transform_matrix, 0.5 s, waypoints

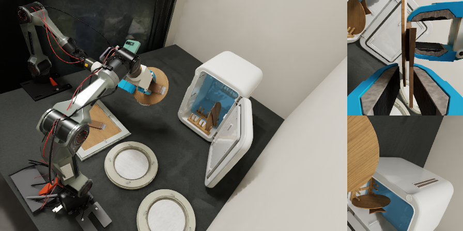R 369 -111 298, 62 34 -71, 53 49 70, 38. L 316 -76 251, 54 -84 -1, -59 -39 71, 13. Camera -44 -707 863, 52 50 -69, 83 -50 27
right matrix: -0.581 0.525 0.622 0.369 0.804 0.490 0.337 -0.111 -0.128 0.695 -0.707 0.298; gripper: 0.038
left matrix: 0.602 -0.588 0.540 0.316 0.377 -0.387 -0.842 -0.076 0.704 0.710 -0.011 0.251; gripper: 0.013

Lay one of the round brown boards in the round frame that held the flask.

right matrix: -0.579 0.525 0.623 0.369 0.805 0.488 0.337 -0.111 -0.127 0.697 -0.706 0.298; gripper: 0.020
left matrix: 0.602 -0.588 0.540 0.309 0.376 -0.387 -0.842 -0.067 0.704 0.710 -0.012 0.252; gripper: 0.040
